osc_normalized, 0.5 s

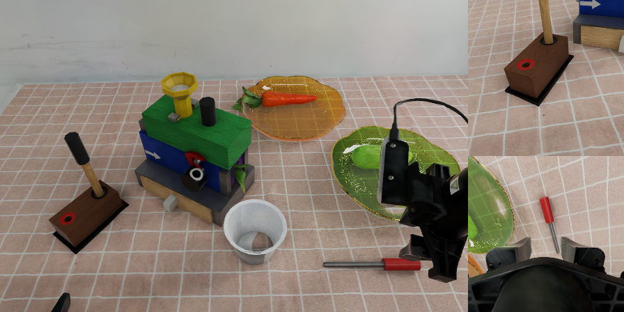R 256 -212 115, 23 8 -97, -94 28 -20, 42. L 175 289 125, 93 -5 -37, -10 -99 -12, 102. Camera 13 19 529, 70 1 -71, -1 -100 -3

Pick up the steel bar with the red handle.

[0.079, 0.056, -0.165, -0.116, 0.227, 0.241, 0.17, 0.000, 0.000, 0.000, 0.000, 0.000, 0.000, -1.00]
